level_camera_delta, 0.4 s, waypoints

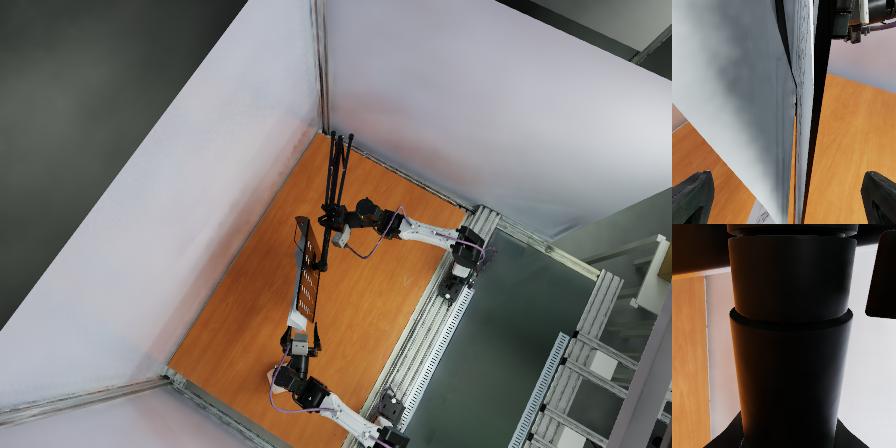R -48 1452 382, -96 29 2, -27 -93 23, 17. L -106 1438 38, 7 23 97, 100 -6 -6, 75. Camera 1734, 0 97 25, 100 0 0

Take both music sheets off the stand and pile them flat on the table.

R500500500500500500483 L499500500500500500496
